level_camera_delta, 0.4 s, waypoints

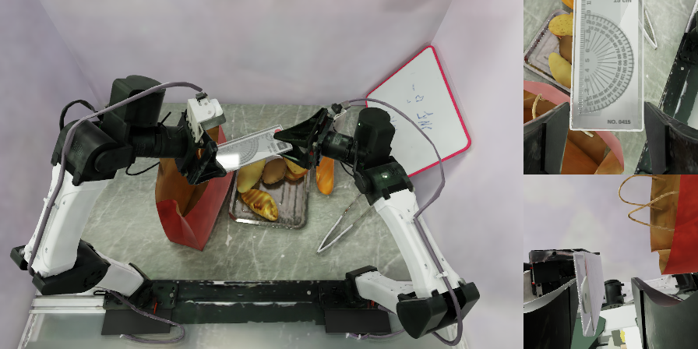R 59 559 418, -89 13 45, 12 99 -4, 44. L -79 540 363, 79 51 33, 39 0 -92, 68. Camera 971, 2 86 51, 100 -3 0

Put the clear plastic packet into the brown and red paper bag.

R496482504505501504495 L500499500500500500494
